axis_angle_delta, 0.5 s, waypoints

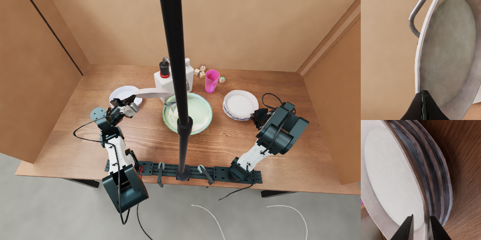R 329 -374 72, 63 29 -73, -67 -28 -69, 16. L 266 249 268, 88 -48 6, -26 -57 -78, 2. Camera -187 6 878, 49 3 -87, 7 -100 1

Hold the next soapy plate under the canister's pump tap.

right position: 0.2 1.2 -0.4; rotation: 0.23 0.50 0.83 1.8; gripper: 1.6
left position: 1.1 9.1 -4.6; rotation: -0.82 0.50 0.29 61.9; gripper: 0.0
